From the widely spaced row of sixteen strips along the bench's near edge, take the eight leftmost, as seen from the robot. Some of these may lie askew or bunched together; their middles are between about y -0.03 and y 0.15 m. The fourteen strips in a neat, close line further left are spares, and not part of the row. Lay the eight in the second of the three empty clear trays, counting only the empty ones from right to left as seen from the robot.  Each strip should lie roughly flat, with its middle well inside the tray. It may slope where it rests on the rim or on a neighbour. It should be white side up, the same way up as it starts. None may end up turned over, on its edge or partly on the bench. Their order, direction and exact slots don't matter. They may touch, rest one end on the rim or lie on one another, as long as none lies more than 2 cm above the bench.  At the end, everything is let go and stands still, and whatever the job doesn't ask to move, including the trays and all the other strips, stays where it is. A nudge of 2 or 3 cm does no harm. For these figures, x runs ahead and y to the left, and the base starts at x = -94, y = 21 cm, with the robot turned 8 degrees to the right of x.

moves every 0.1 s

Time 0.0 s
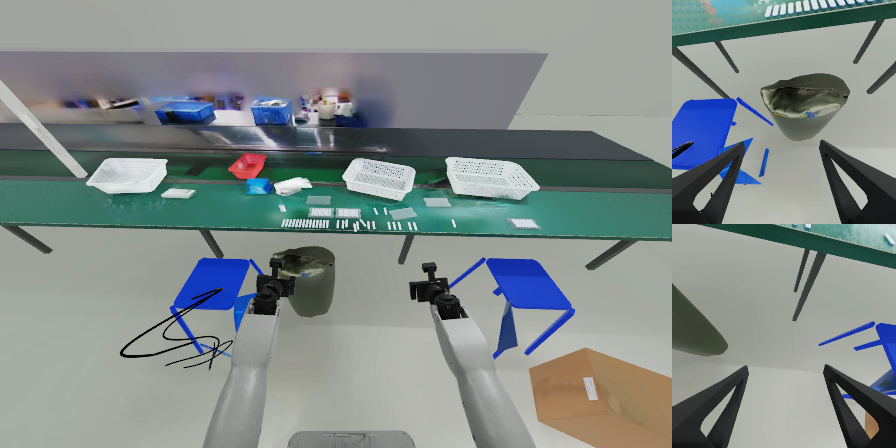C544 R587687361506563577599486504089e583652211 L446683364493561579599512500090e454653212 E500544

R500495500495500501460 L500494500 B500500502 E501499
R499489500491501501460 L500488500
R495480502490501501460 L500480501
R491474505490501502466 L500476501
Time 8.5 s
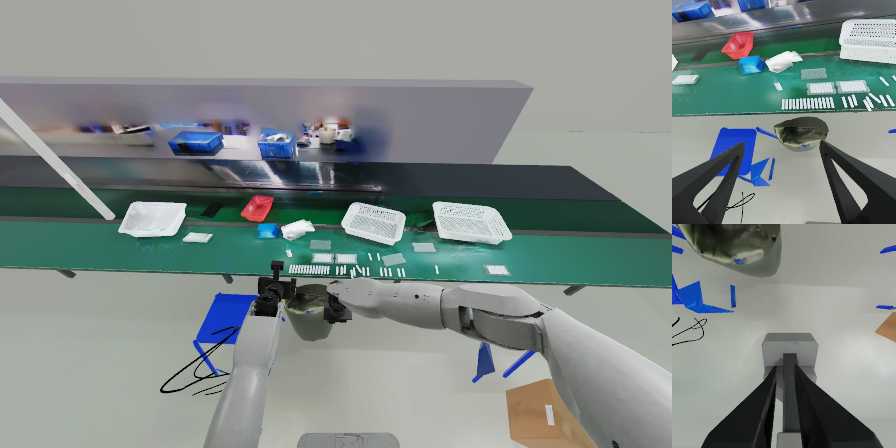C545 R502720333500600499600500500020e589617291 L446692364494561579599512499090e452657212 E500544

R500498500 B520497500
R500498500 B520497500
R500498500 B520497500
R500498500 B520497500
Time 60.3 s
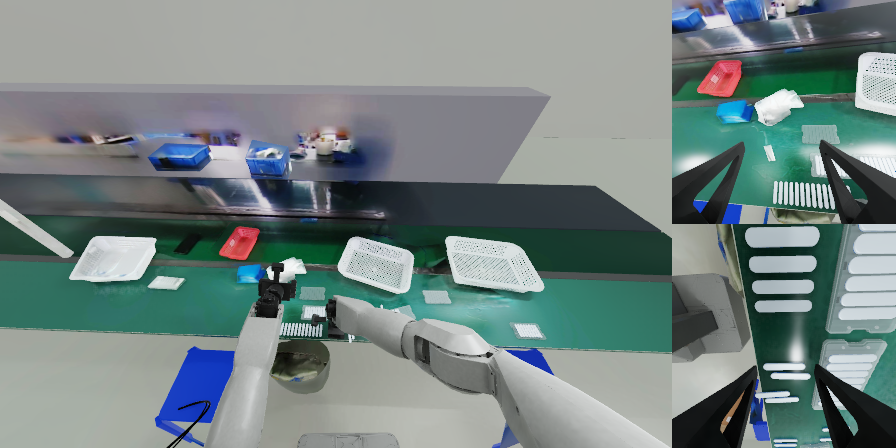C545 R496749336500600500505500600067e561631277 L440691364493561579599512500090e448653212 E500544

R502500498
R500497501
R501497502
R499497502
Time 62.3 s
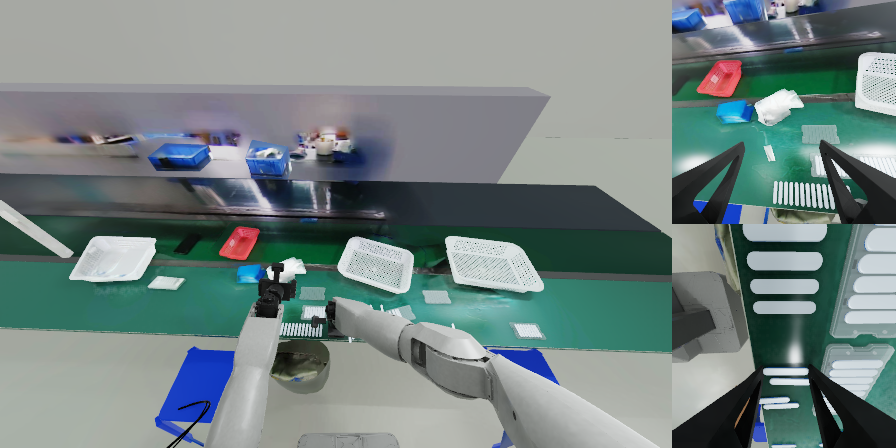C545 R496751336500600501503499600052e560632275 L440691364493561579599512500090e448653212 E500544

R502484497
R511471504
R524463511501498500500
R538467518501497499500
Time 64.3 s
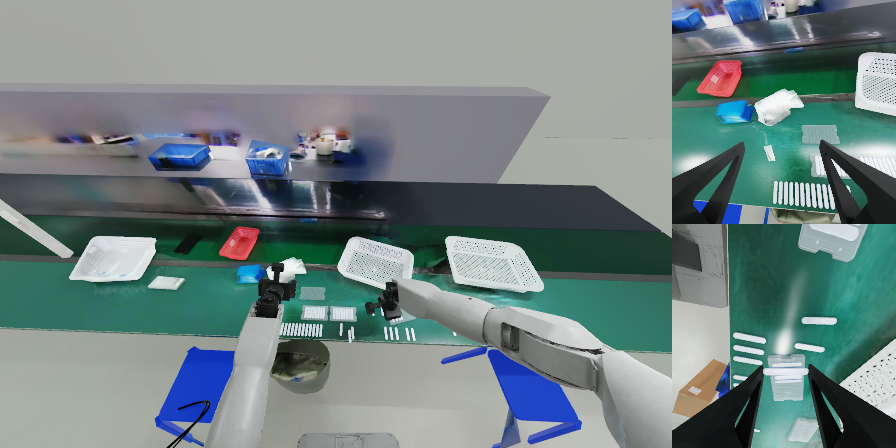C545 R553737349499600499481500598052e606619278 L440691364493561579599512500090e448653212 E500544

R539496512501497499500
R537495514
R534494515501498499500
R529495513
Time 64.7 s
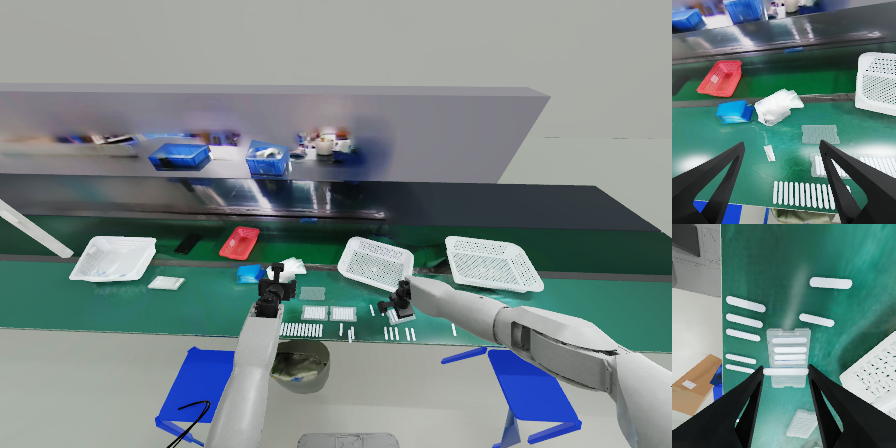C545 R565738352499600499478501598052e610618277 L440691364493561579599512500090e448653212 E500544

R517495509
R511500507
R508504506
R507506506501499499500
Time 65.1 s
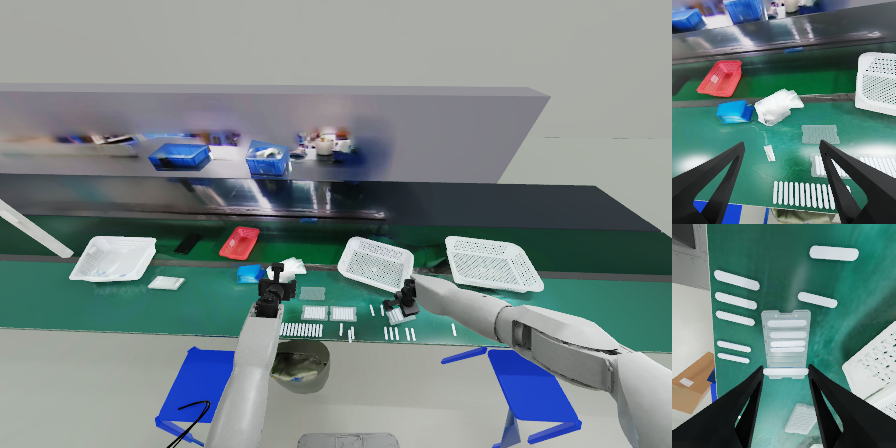C545 R571739354499600500478500598052e610618277 L440691364493561579599512500090e448653212 E500544

R504504504
R500505501
R500505500
R499505501
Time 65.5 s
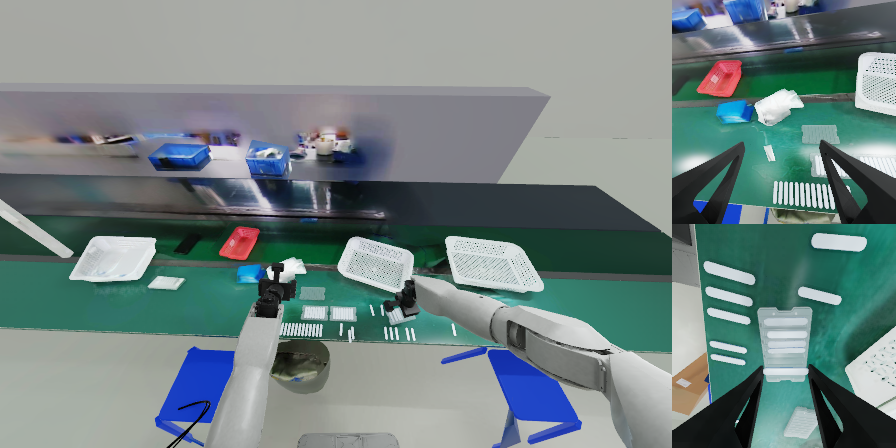C545 R572742354499600500478500598052e608619278 L440691364493561579599512500090e448653212 E500544

R499505501
R499504501
hold
hold
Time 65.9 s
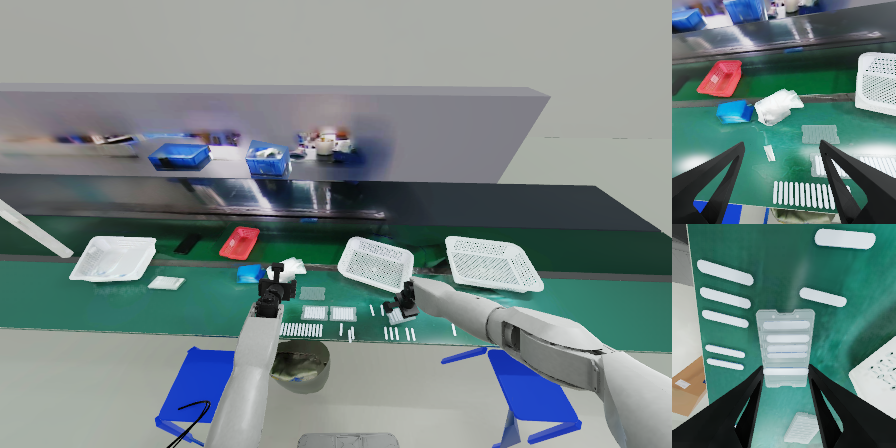C545 R572744354499600500478500598052e606620278 L440691364493561579599512500090e448653212 E500544

R500498502
R500497502
R500498501
R499498501
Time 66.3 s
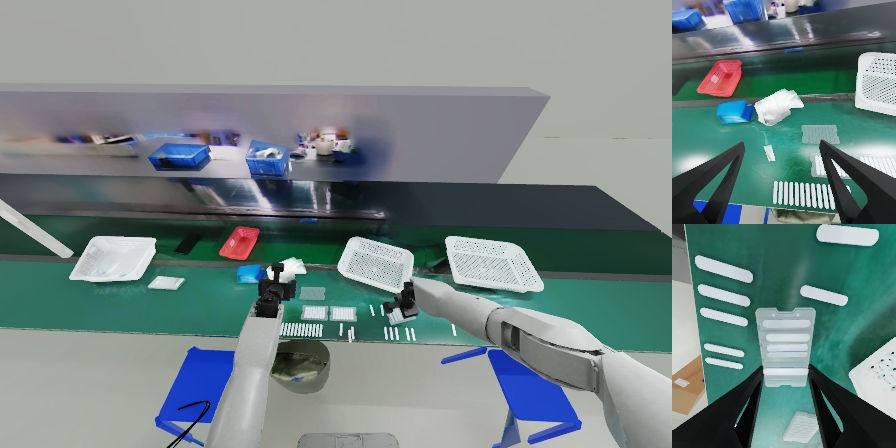C545 R572744354500600500477500597052e605620278 L440691364493561579599512500090e448653212 E500544

R499497501
R499498500
hold
hold
R501498500
R501498500
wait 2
R502501498
R502504497
R502507497
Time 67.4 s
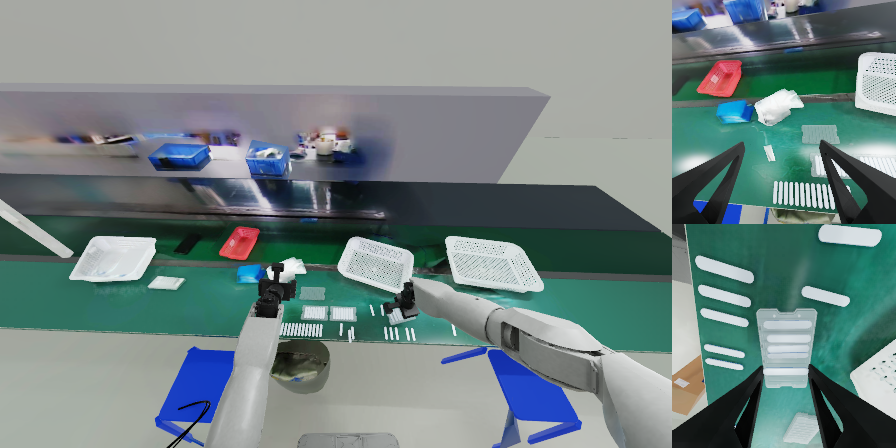C545 R572745354500600500477500597052e605620277 L440691364493561579599512500090e448653212 E500544

R501508498
R498505499
R496503501
R497501501501499500509
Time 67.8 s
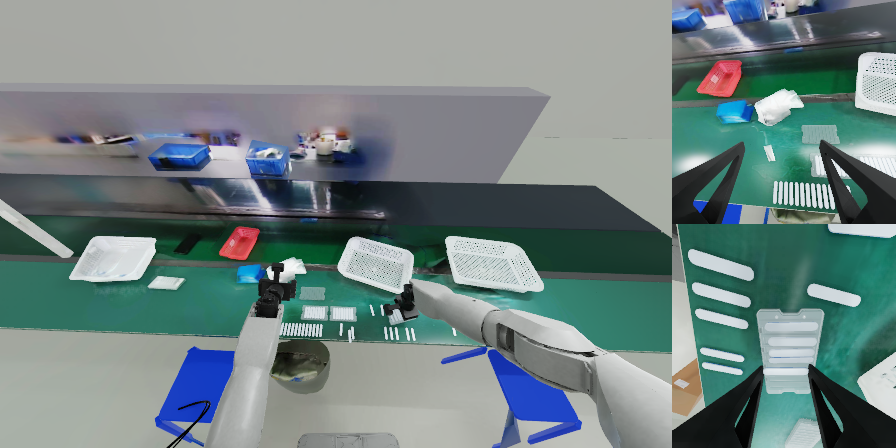C545 R572747354500600500477500597053e603622277 L440691364493561579599512500090e448653212 E500544

R499500501501500500509
R500499500500500500506
hold
R499491500
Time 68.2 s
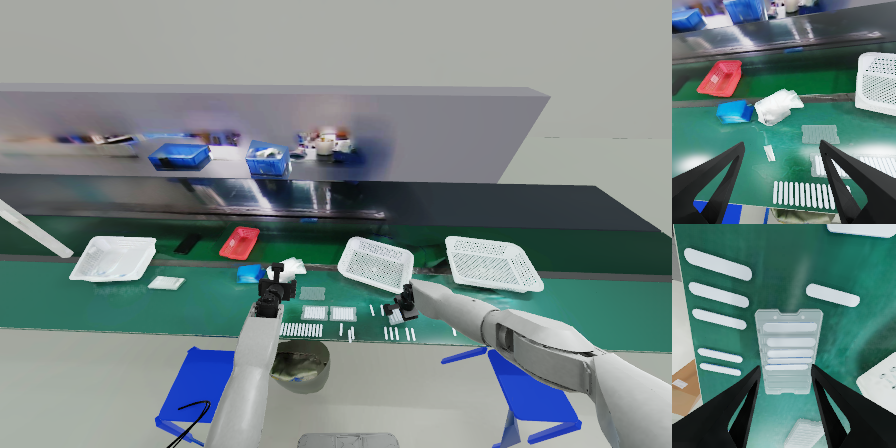C545 R572747354500600500477500597059e604622277 L440691364493561579599512500090e448653212 E500544

R499482500500501500500
R486477498500508500500
R480476499501515500500
R472482498501517500462
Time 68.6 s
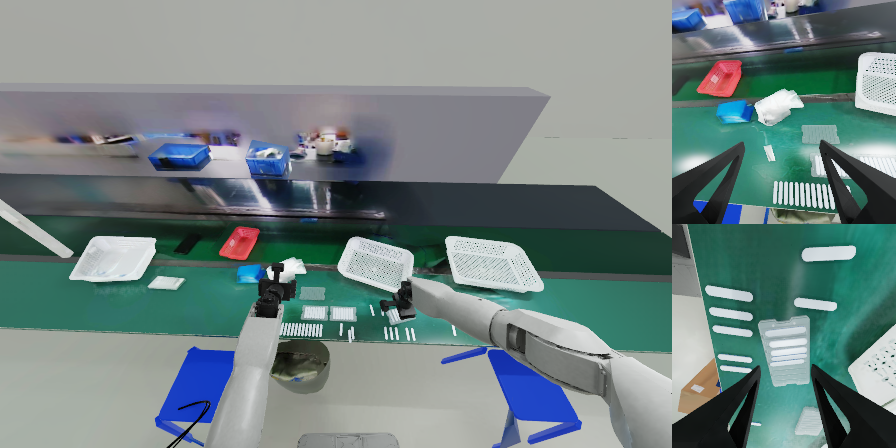C545 R567740353501600501491499600053e607620276 L440691364493561579599512500090e448653212 E500544

R468489493500517501462e494509492
R467497489499517501476e489513490
R468502485499517501500
R470503487499517501500
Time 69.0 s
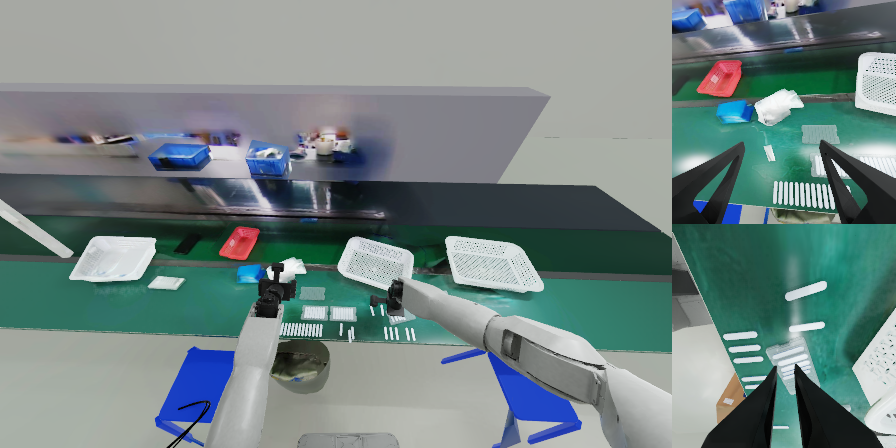C545 R557738350501600500517500599021e604625273 L440691364493561579599512500090e448653212 E500544

R471500491499518501500
R473499494500518500500
R473499493500517501500
R472501490499517501500
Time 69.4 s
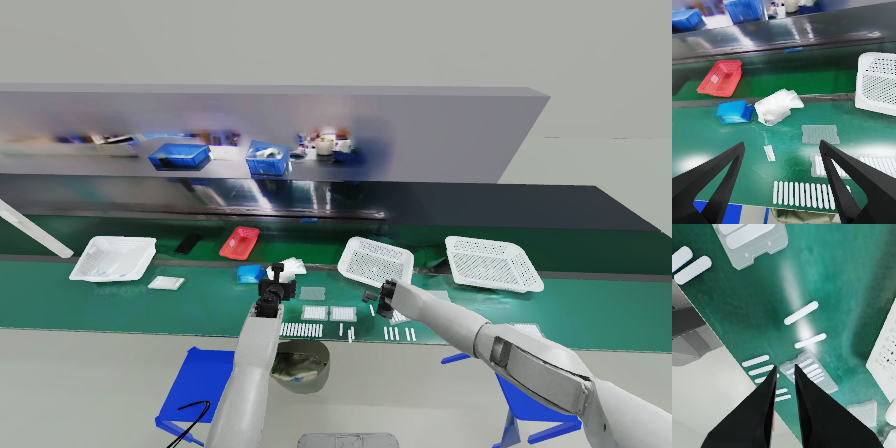C545 R548737349501600501542499591021e599629270 L440691364493561579599512500090e448653212 E500544

R473502489499517501500
R473502490500517501500
R473502490499517501500
R476498493499519499500e503462543
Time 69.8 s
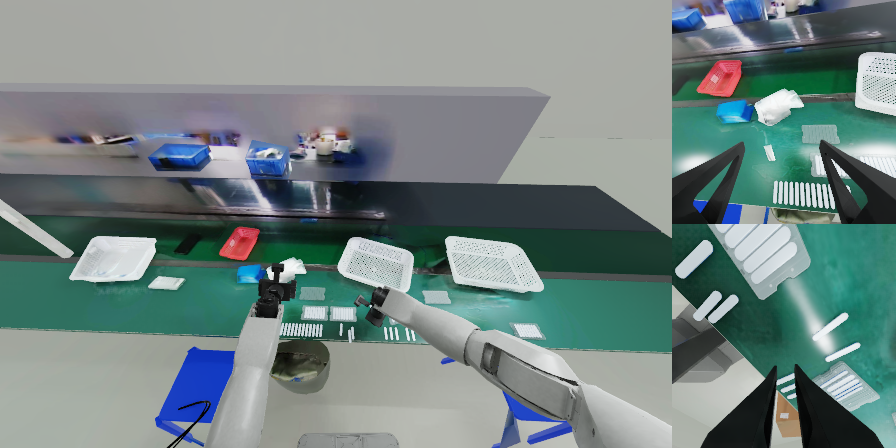C545 R537742342498600498558503582021e595631270 L440691364493561579599512500090e448653212 E500544

R480489507501524498500e499464544
R479486511502528497500e493472536
R476490504500531497500e488483525
R471495495499532497500e482495512
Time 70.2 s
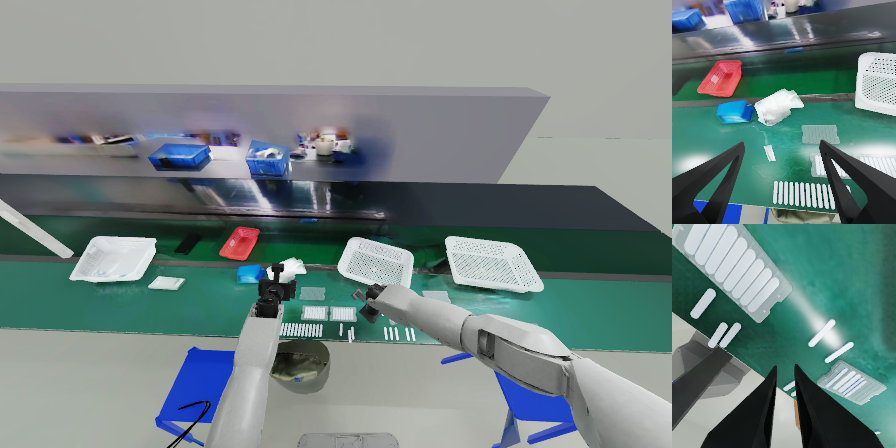C545 R533739346498600501571500570021e594626276 L440691364493561579599512500090e448653212 E500544

R467497489498532498500e478504502
R464498487498532498500e475509496
R463498487498530499500e474512492
R463500486497527500500e473513490
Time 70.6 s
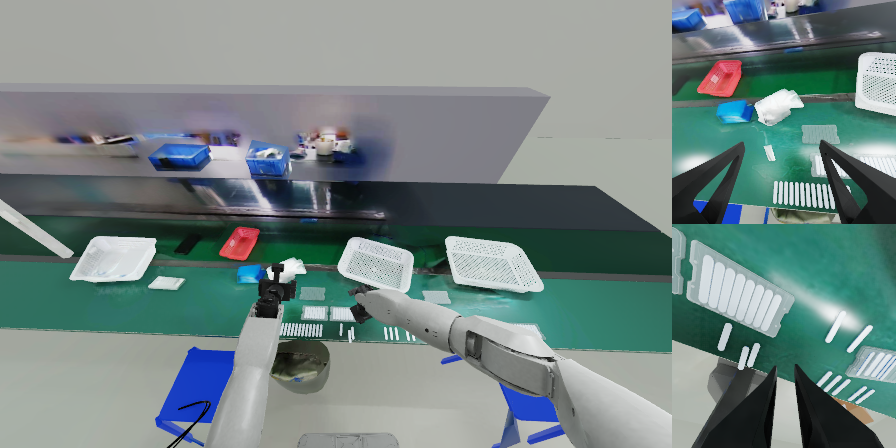C545 R523738344501600501593498538021e587629276 L440691364493561579599512500090e448653212 E500544

R464501486498523501500
R466502487499518501500
R469501488499517501500
R469503489499517500500e476503498
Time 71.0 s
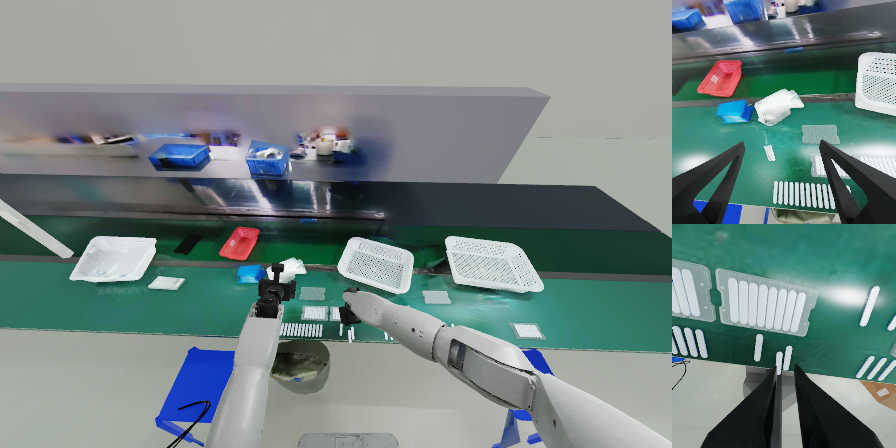C545 R511739340500600500599500510021e577634272 L440691364493561579599512500090e448653212 E500544

R469503491500515500500e477501501
R475501495500510500500
R482502501501507501500
R491508500500505500500
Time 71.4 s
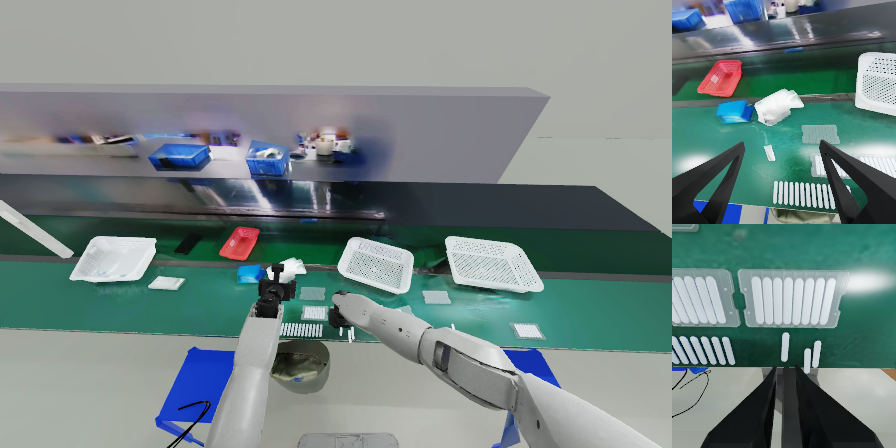C545 R501741338500600500600500497021e570635272 L440691364493561579599512500090e448653212 E500544

R497511499500504499500
R497510498500503500500
R498508498e494495505
R497506499e494494506
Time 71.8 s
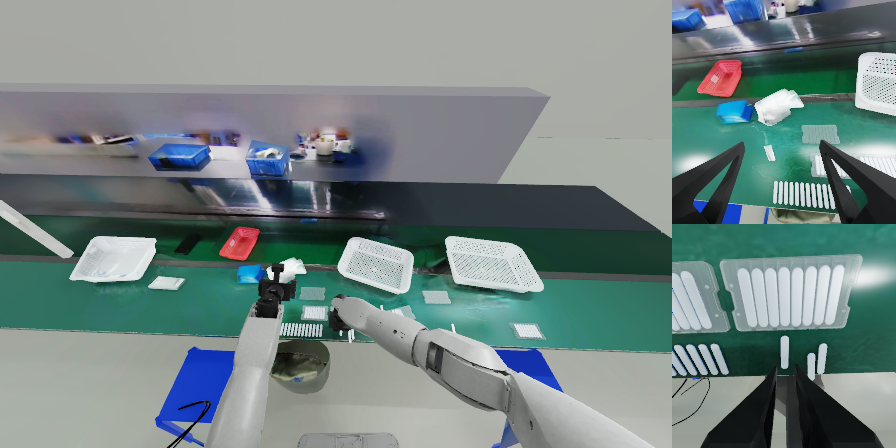C545 R501746336500600499600500494021e566635271 L440691364493561579599512500090e448653212 E500544

R499503503
R499501508
R498501506
R498500503
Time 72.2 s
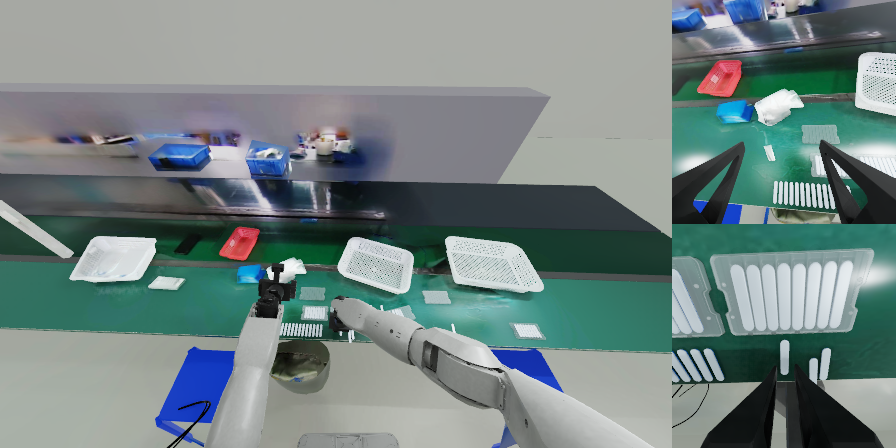C545 R501748337500600499600500493021e564635272 L440691364493561579599512500090e448653212 E500544

R498498502
R499497502
R500497502
R500497502
R500497502
R500497502
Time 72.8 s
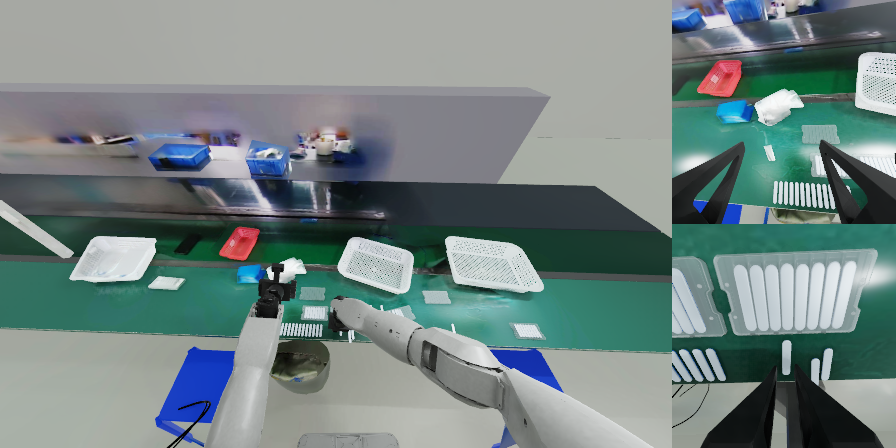C545 R501748337500600499600500493021e564635272 L440691364493561579599512500090e448653212 E500544

R500498502
R500498501
hold
R499498499
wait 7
R501501500
R501504500499501500500
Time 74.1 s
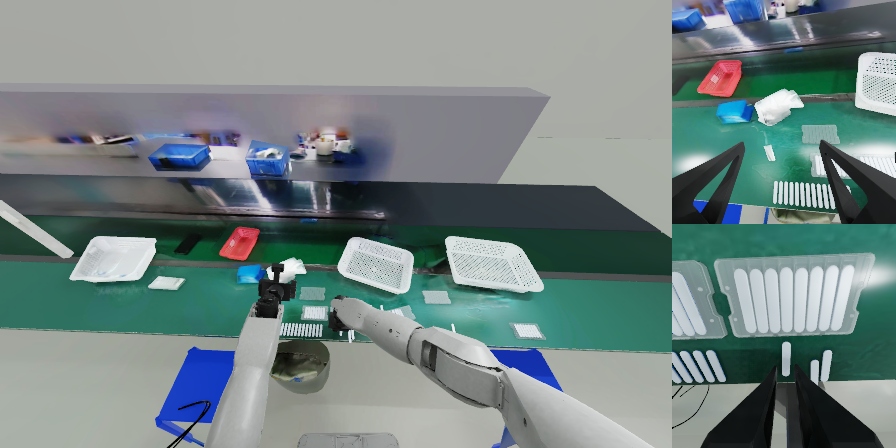C545 R501748337500600500600500493021e564634272 L440691364493561579599512500090e448653212 E500544

R501506501
R500505500
R498503500
R499503501
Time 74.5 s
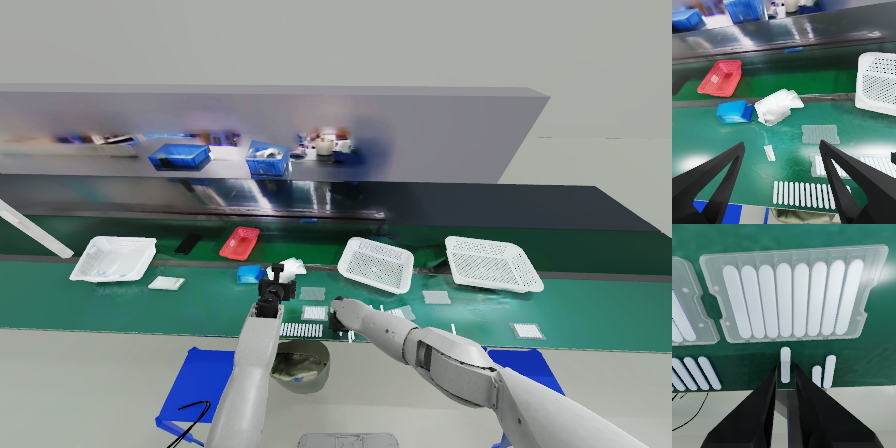C545 R501751337500600499600500492021e561634272 L440691364493561579599512500090e448653212 E500544

R500502501500500500492
R500500501500500500492
R501500501501500500490
R503499500
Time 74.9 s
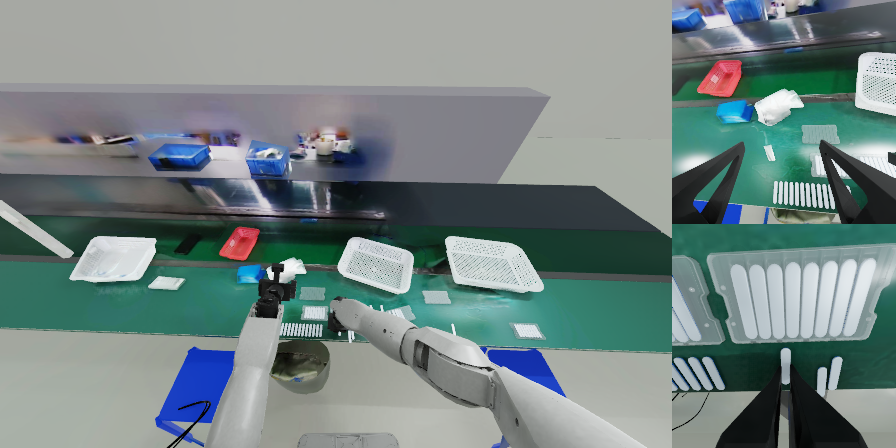C545 R500752337499600499600501493009e559634272 L440691364493561579599512500090e448653212 E500544

R504499500
R503499500
R503489500
R503480500e521495506
